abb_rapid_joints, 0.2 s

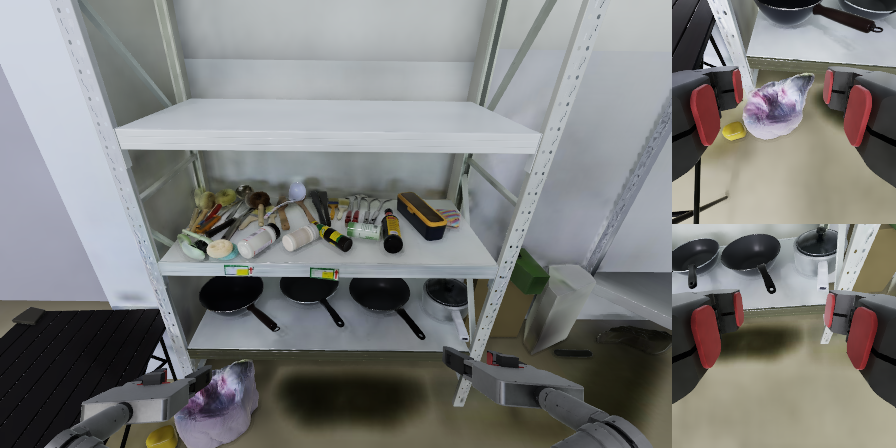R joints 103 -88 70 90 -8 -52 -152, 717 -378 -136, 78 7 -62, -1 -99 -12, 106. L joints -82 -91 106 -97 22 44 -28, 711 430 -218, 75 2 -66, 3 -100 -1, 106. Torso joints 434. Base. Camera 130 0 623, 87 0 -50, 0 -100 1
T_ROB_R: MoveAbsJ [103.4,-87.6,69.7,90.2,-8.4,-52.0,-152.3], vmax, fine, tool0;
T_ROB_R: g_MoveTo 106.0;
T_ROB_L: MoveAbsJ [-81.8,-90.5,105.5,-97.5,21.7,43.8,-27.8], vmax, fine, tool0;
T_ROB_L: g_MoveTo 106.0;
Set_torso [434.0];
Set_base [0.0,0.0,0.0];

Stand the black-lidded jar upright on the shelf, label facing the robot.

T_ROB_R: MoveAbsJ [102.8,-85.2,67.0,91.5,-4.3,-46.2,-145.5], vmax, fine, tool0;
